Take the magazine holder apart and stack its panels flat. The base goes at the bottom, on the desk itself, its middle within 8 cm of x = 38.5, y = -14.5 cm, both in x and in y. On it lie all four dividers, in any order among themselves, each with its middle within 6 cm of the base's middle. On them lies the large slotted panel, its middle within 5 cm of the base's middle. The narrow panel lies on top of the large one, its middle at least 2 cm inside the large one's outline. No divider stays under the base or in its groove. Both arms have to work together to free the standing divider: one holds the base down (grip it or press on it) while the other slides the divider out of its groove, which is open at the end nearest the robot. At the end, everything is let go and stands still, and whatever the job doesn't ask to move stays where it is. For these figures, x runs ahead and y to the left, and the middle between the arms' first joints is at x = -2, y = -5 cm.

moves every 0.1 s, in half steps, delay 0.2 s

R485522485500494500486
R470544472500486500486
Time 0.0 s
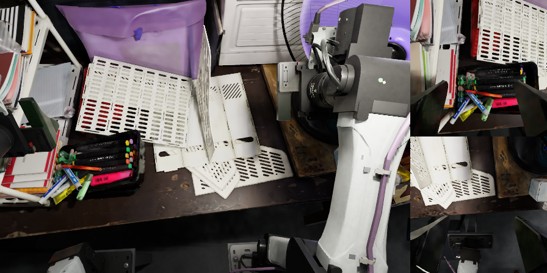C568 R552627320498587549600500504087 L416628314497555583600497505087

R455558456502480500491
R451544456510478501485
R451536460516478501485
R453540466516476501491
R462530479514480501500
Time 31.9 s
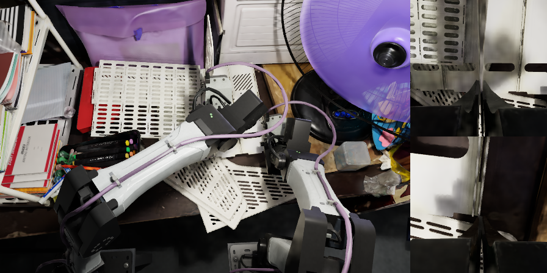C568 R551703315490589544598500522000 L509672330492578562599501512003

R491514411482498503500
R492514425482498503500
R492514429482498503500
R491514433482498503500
R491514431482498503500
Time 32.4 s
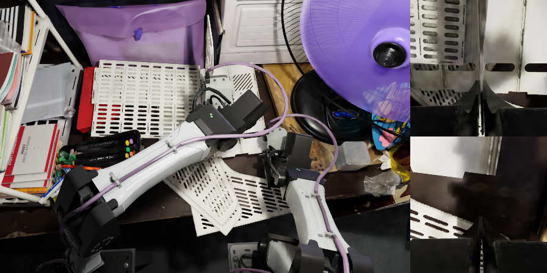C568 R550703306490589545598500522000 L509672330492578562599501512003

R493514439482498503500
R492514443482498503500
R492514445482498503500
R491514441484500503500
R491514439484500503500
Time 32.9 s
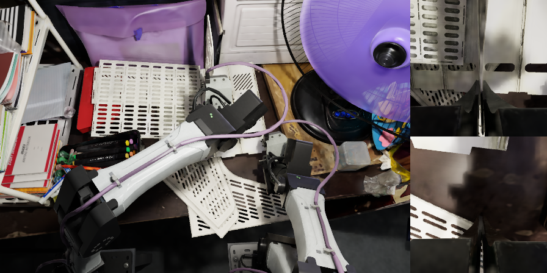C568 R550703302490589544597500522000 L509672330492578562599501512003

R491514439482500503500
R492514445482500503500
R494514451482500503500
R496514456482500503500
R495514459484500503500
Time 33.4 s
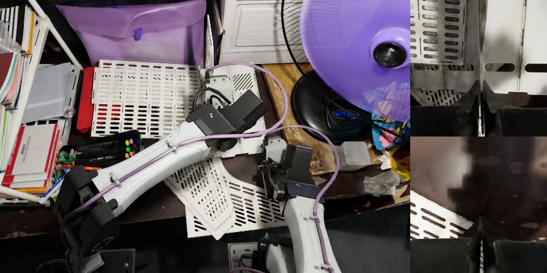C568 R549703299490589545597500522000 L509672330492578562599501512003

R495514459484500503500
R495514459484500503500
R495514461484498503500
R495512463484498503500
R495512465484498501500
R495512465484500501500
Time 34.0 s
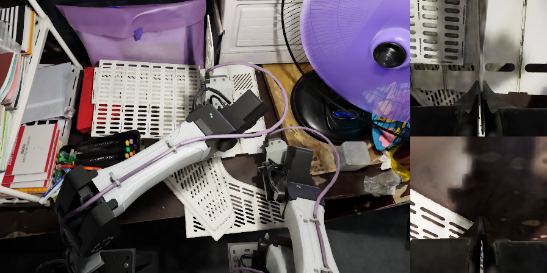C568 R549703298489589544597501522000 L509672330492578562599501512003

R499506486490500501500 L500512500496500500498
R504498506494500502500 L500526500492500499498
R505484518498500500500 L500536500488500499498
R505466533502500500500 L502548498484502499498
R501440534 L502558498482502499498
R499418536506500498500 L498570500480500500498
R486410527516504499514 L496566502482500503514
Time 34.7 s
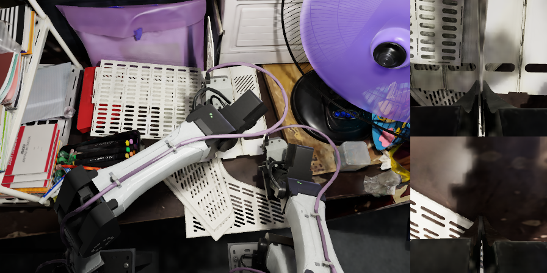C568 R549703298489590541597502522000 L509672329493579561599500511003

R471412516524508500509 L496564502486500505513
R456426495530514502517 L496564498485500507525
R451436484534520503508 L491566489483500509515
R450448476534526505518 L487568487481500511525
R450458468532530505512 L487570485481500513516
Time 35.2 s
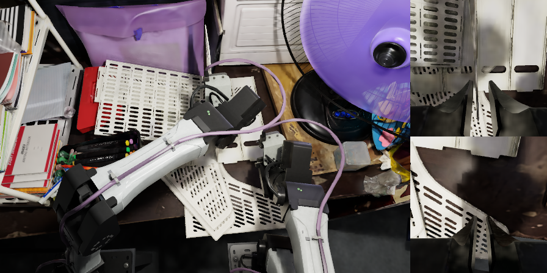C568 R543690298486586550597502524015 L511672331497579561599495511025

R475468484522530504507 L489544467481500513510
R502476500514530503500 L490512447483502511500
R521486514506530500500 L493480437487502507500
R517484517508522499500 L496450427492500503500
R510482521510516499500 L500424422
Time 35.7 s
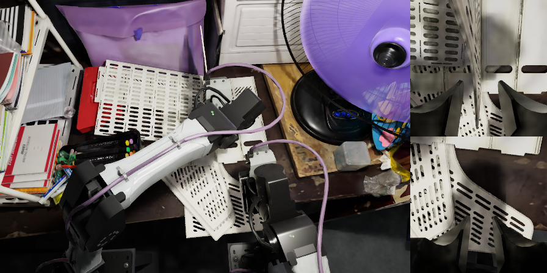C568 R533685292485578561598502522030 L510677331494581558599499512045

R508482521510512499500 L500408430
R506482521510508501500 L485394433500494496500
R501482518510504501500 L467394431500490496500
R497482518510502501500 L463416441500490500500
R497484516508500501500 L436438451496482502493
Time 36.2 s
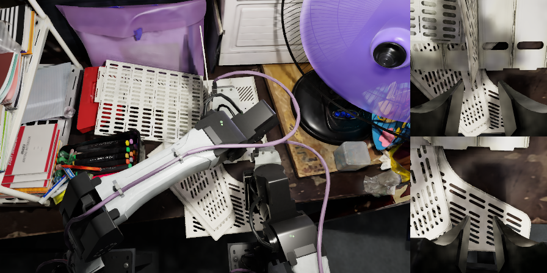C568 R536685292492578562599501513030 L513669319494583555599500510045

R497486512506500502500 L415458459494474502493
R495488510 L397468460490468501500
R496488506 L386488465482464499494
R496490504 L390500471476462496494
R496494502 L423530482463472491488
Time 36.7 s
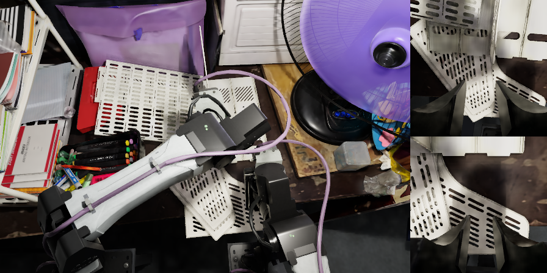C568 R536684293493576564599500511030 L503662313489585552598499522038

L457552491453482486491
L484568495445490482487
L498584498441496479492
R473496514 L508592499437500479488
R450492528 L516584503440502475492
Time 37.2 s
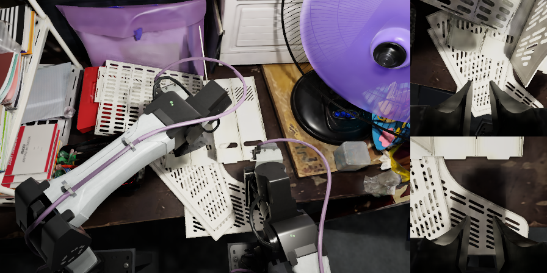C568 R536683294492576565599501511030 L491667316486592536592498540022

R430486543502500500505 L524574504452504474493
R432482553506508500505 L528566504462506475500
R460480545510514501500 L525538492474506480500
R466480543510516503500 L525536492483508485496
R469482538508516501500 L523532494489506489500
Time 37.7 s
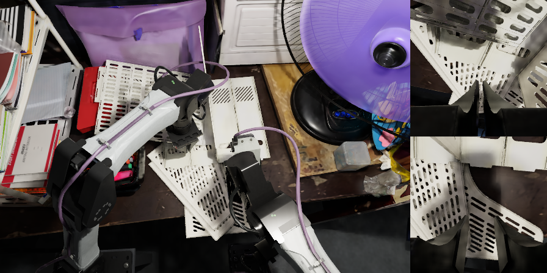C568 R524683298488579560598501519034 L489688320494600503590504544005

R465482537508512501500 L519540493491506491500
R476486528508510501500 L511536487490504495500
R486494521506510498506 L506526480488504497500
R489490517506508498506 L504512480488504497500
R484490519504508498500 L504508478488504497500
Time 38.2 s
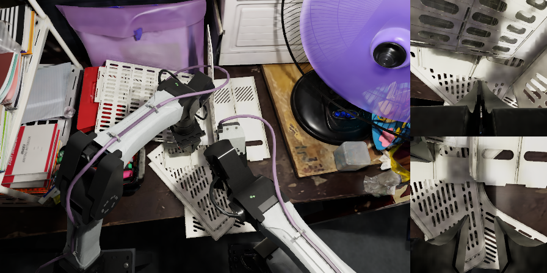C568 R516681304489578562599501515035 L492694322498600502590500543000

R487492517504508498500 L502508478488504497500
R491494515504508498500 L502508478488504497500
R493496513504506498500 L500508478488504499500
R493496513502506496500 L497506482490504501500
R491496511502506496500 L495504486494502502500
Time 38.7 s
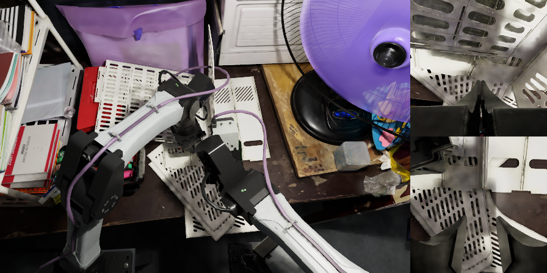C568 R512679307490577563599502514040 L493695322500600501591499543000

R495496510504506496500 L495500488
R502498504504506498500 L495498490
R508498503502506496500 L496494494
R508500501502506496500 L498494496
R510500501502506496500 L498494498
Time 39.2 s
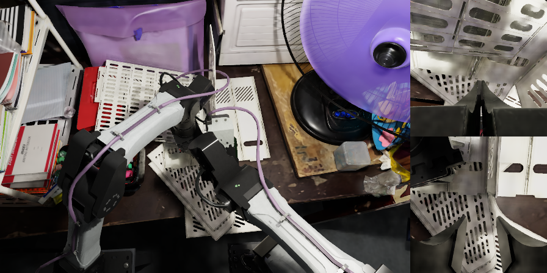C568 R510679309490577563599502514040 L493696320500600498591501542000

R510502501502504496500 L498494498
R508502501 L500494500
R506502498 L500494500
R504502498 L500494502
R504504496 L500494502
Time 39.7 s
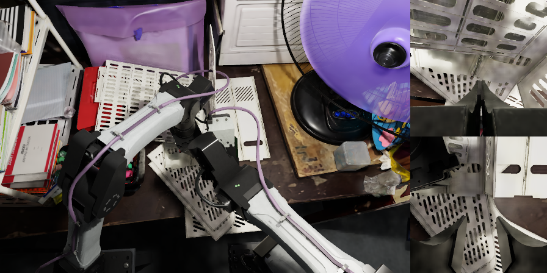C568 R510678309491576564599501512040 L493696320500600497591502542000

R502504496 L500494502
R502504496 L500494502
R502504496 L500494502
R502504496 L500496502
R502504496 L500496502
R502504496 L500496502
R502504496 L500496502
R502504496 L500496502
R502504496 L502496502
L502496500
L502496500
hold
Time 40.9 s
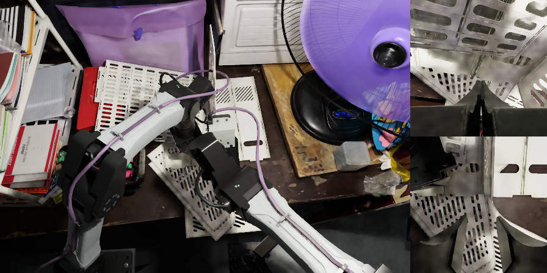C568 R511679309492576564599500512040 L493696320500600497591502542000

hold
hold
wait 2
R501520516 L508516503498500500504
R503538534 L516532503
R504554548500502500500 L518542503
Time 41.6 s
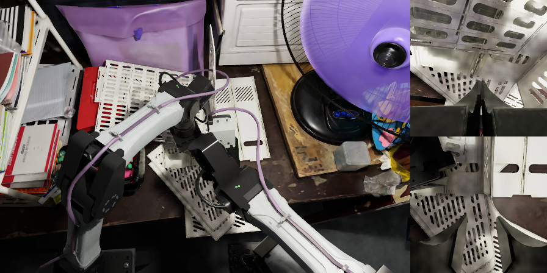C568 R511679309492576564599500512040 L493695320500600497591501542000

R501562558 L520554506500502500500
R492542546 L518554505
R486532545504492504500 L515556507
R487526543504492504500 L511556507
R491532541502494504500 L509554509
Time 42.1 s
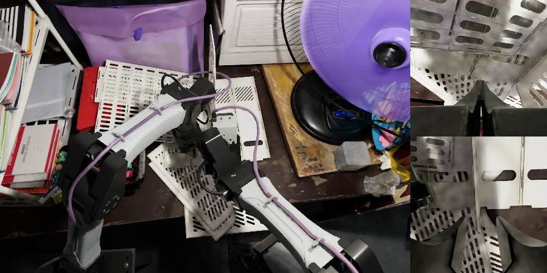C568 R513688315496577563600499508040 L494697319501600498591500540000

R494530530500494502500 L507552507
R490518519500492502494 L509554507
R491508513500492502494 L508558505
R493508511500494502492 L508556505
R495508508498494502488 L508556505
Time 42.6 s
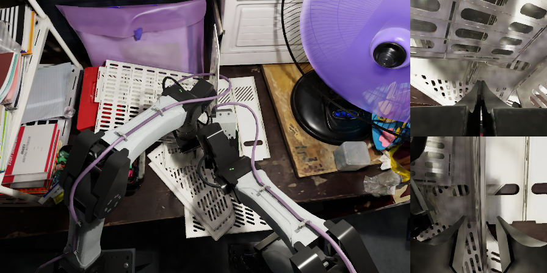C568 R513692320495576565600500508037 L494699320501600499592500540000

R495510508498494500488 L509556507
R496510504498496500492 L508554505
R496506502498496500488 L508558505
R498500502500498500489 L506560502
R498498502500500500493 L506560502
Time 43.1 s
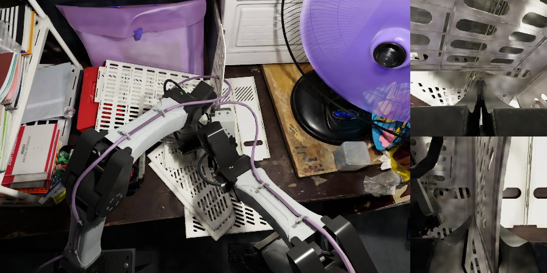C568 R512693321494576564599500510019 L495702320501600499592499540000

R500498502500500500494 L504560502
R500500502500502500494 L504560500496498504500
R500498500500502500495 L504560500496498504500
R504500500 L504558498496500504500
R504500500 L504558498496500506500
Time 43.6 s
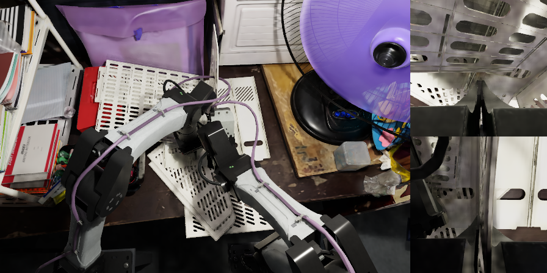C568 R511693321491576564599502511004 L495702320502600499591499540000

R506500500 L504558498496500506500
R506500500500500496504 L504558498496500506500
R506500500 L504558498496500504500
R506498500 L504558498496500504500
R504498500 L504558498496500506500
R504500500 L504558498496500506500
R506500500 L504558498496500504500
R506498500 L504558498496500504500
R506498500 L504558498496500506500
L504558498496500506500
R504498500 L504558498496500504500
L504558498496500504500
L504558498496500506500
L504558498496500506500
L502558498496500506500
R504504474496502498500 L502558498496500506500
R504508446492502497500 L502558498496500506500
R508512420488504497500 L500558498496500506500
R508518398486504501500 L500558498495500508500
R509520392486502503500 L498558500495500508500
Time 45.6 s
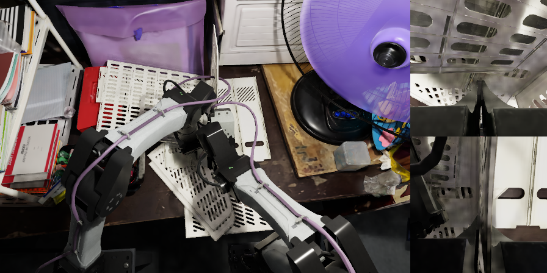C568 R512693319494576564600500510003 L495702320504600498591497541000

R506520396486504505500 L496558502497500510500
R506520400486504505500 L494558502497500510500
R504522402486504505500 L494558502497500510500
R504522400487504507500 L494558502497500512500
R504522400487506507500 L492558503497500512500
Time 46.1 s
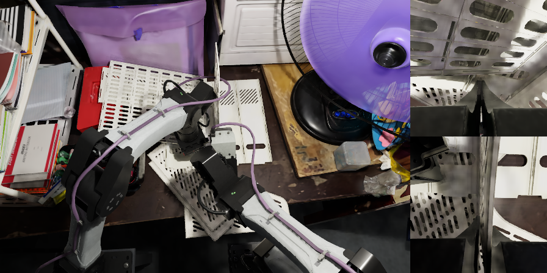C568 R513692305496577564600497509004 L496702320505600498591496541000

R504522400485506507500 L492558503499500512500
R504524402485506507500 L492558503499500512500
R506524402485508507500 L492558503499500512500
R506524402485508509500 L492558505499500512500
R508524404483510509500 L492558505499500512500
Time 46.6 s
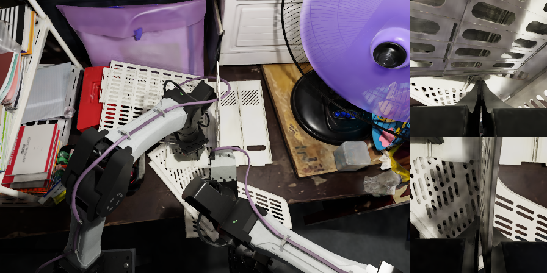C568 R513692291497576565600496508004 L496702319505600497591496541000

R510526404483512509500 L492558505499500512500
R510526402481512509500 L491558507499500512500
R508522404481516511500 L491558507499500512500
R503520408481520513500 L491556507501500512500
R499514408481522515500 L491558509501500512500
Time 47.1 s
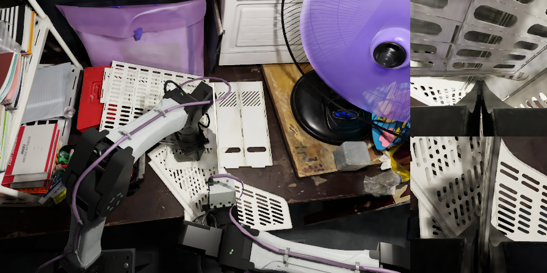C568 R513692278496575566599495512004 L496702319505600496591497541000

R495512409481524515500 L489556509501500512500
R495510407481526517500 L489556509501498512500
R495510411481524515500 L489556511501498512500
R497508417479522510500 L489556513501498512500
R496508427479522510504 L489556513501498510500
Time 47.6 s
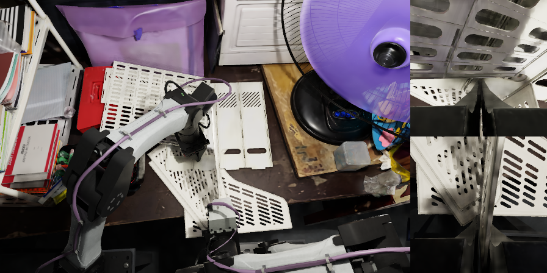C568 R514693264497575566599493513005 L497702318505600496592497540000

R496508446481522511500 L489556513503498510500
R498510450481516507500 L489556513503498510500
R502510454484510501500 L489556513501498510500
R502510454484506497500 L489556513501498510500
R502510454484504497500 L489556513501498510500
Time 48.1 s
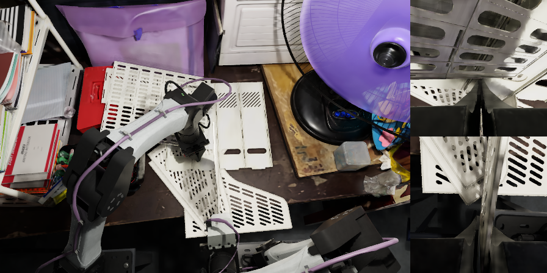C568 R513693257497576565599493512005 L497703318505600496592497540000

R500508456484504497500 L489556513501498510500
R498508456484504497500 L489556513501498510500
R497508458486504499500 L491556513501498510500
R499508464486506501500 L491556513501498510500
R506510472486510501500 L489556513501498510500
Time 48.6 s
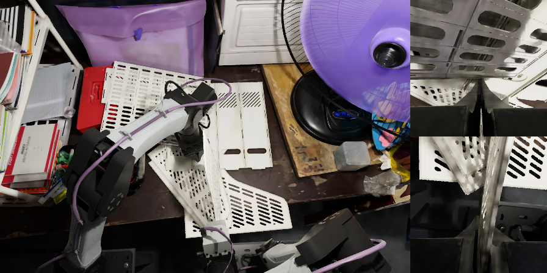C568 R512693252498576564598488518004 L497703318505600496592497540000

R513510483488514499500 L489556513503498510500
R515510483488514499500 L489556513501498510500
R515510483488514499500 L489556513501498510500
R515510483488514499500 L489556513501498510500
R515510483488514497500 L489556513501498510500
R515510483490512497500 L489556513501498510500
R513508485490510497500 L489556513501498510500
R513506489492508497500 L491556513501498510500
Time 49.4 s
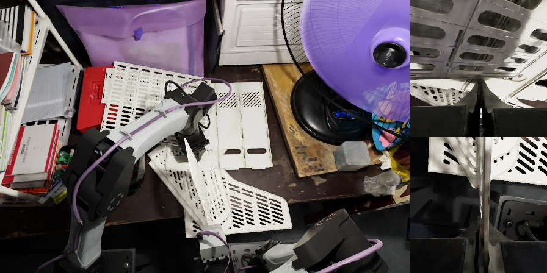C568 R511693250496578563598490519003 L497703318505600496592497540000

R513506491494506496500 L491556513501498510500
R513506491494506496500 L491556513503498510500
R513506493494504494500 L489556513501498510500
R512506495494502494500 L489556513501498512500
R510504495494502494500 L489556513501498510500
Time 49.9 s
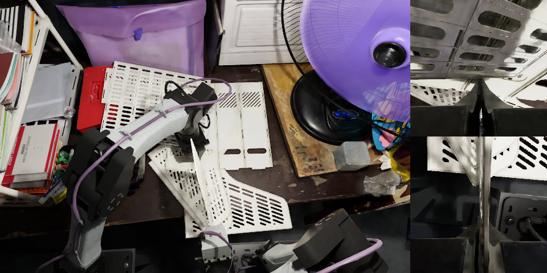C568 R511693250496578562598492517003 L497703318505600496592497540000

R510504495494502494500 L489556513501498510500
R508504495496502494500 L489556513501498510500
R508504495496500496500 L491556513503498510500
R508504495496500496500 L489556513501498510500
R508480505498504498490 L491530511501498510490
R509454515502508500498 L493504509501498510500
R508432523504508502498 L495478508503498510500
R503414536509506507498 L498454506503498510500
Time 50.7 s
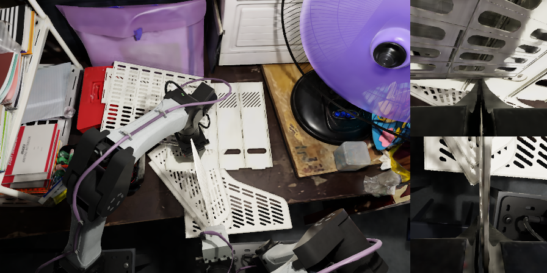C568 R512693249498579561598490516003 L497703318505600496592497540000

R504406554519504510498 L500432502501498508500
R506402575529502510498 L500418498500498506500
R512404597539502515498 L496434496500498506500
R519408612545504520498 L492452495500498506500
R515418612547500520498 L490468495500496506500
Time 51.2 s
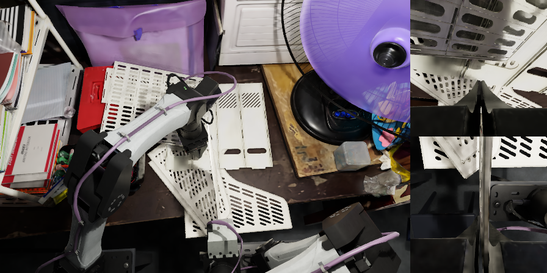C568 R514682249504584554600492506003 L498696319503600497592499540000

R521420620551492514498 L494472500
R528420629556486506498 L498472504
R530424621556480500498 L499474508506498500500
R540432624553476494498 L502476506
R548442626551476488498 L500482504
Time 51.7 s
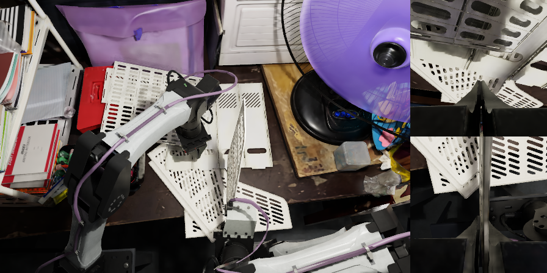C568 R517674260499582557600505496003 L497693318500600495592502540000

R550452626549478490498 L500490502
R541464618547474490498 L500496502
R533472609545474486498
R528472605543476483498
R522472600539476485498
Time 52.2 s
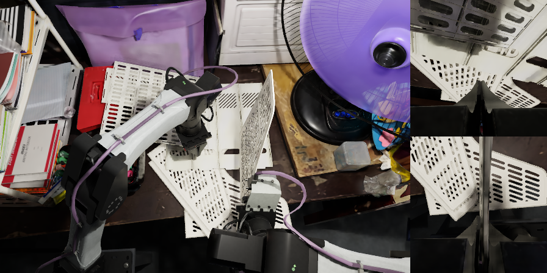C568 R527670274495578562600508498003 L497690319500600497591501541000

R520470596537476489498
R512466581537478489498
R508464577537478489498
R508462575535480489498
R522464576535492491498
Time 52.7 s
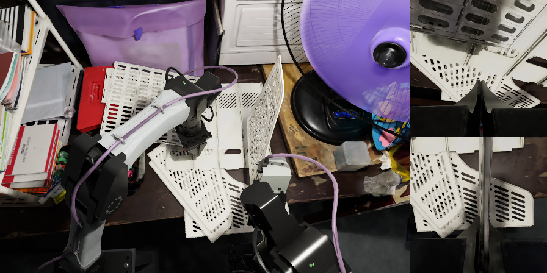C568 R533672283494576564600507501003 L497690318500600497591501541000

R526464572535498489498
R523466568533496487498
R521466562533498487498
R522468556531502486498
R524470552529506486498
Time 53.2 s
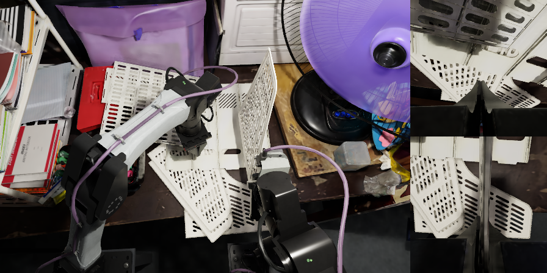C568 R533672287486574565599508512003 L497690318500600497591501541000

R524470550529508486498
R526470550529510484498
R528470550529512484498
R528470546527514486498
R529472542525514488498
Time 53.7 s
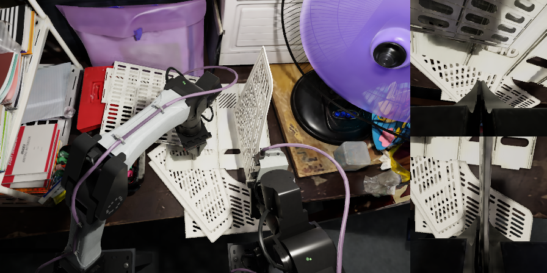C568 R532671288483573566598508517003 L497690318500600497591501541000

R525476534521514490498
R522480526515514491498
R519486518511512493498
R515490509506510494498 L496498502504508504514
R510494505504506498498 L490496501505516508507
